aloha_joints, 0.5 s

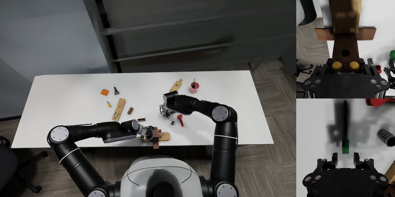R joints 103 14 -133 -74 -132 -23 -50, 462 -83 50, -2 6 -100, -96 -28 0, 30. L joints -102 39 123 -118 107 -34 14, 304 2 103, 0 -51 -86, 100 1 0, 48. Camera 59 29 1159, 43 0 -90, -5 -100 -2
[-1.788, 0.676, 2.148, -2.059, 1.861, -0.587, 0.249, 0.73, 1.791, 0.240, -2.313, -1.289, -2.307, -0.394, -0.871, 0.45]

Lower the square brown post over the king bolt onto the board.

[-1.780, 0.674, 2.152, -2.055, 1.866, -0.582, 0.244, 0.08, 1.791, 0.240, -2.313, -1.289, -2.307, -0.394, -0.871, 0.44]
